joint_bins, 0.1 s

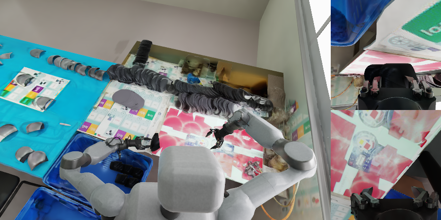R joints 62 31 -118 88 -132 -8 64, 430 -258 198, -12 49 -86, -97 -23 0, 89. L joints 1 -38 77 -68 116 33 -42, 483 125 62, 22 -91 -35, 97 23 -1, 52. Camera -88 24 1332, 56 0 -83, 2 -100 1

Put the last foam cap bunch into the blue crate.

128 128 128 128 128 128 128 254 131 130 121 126 130 126 127 35
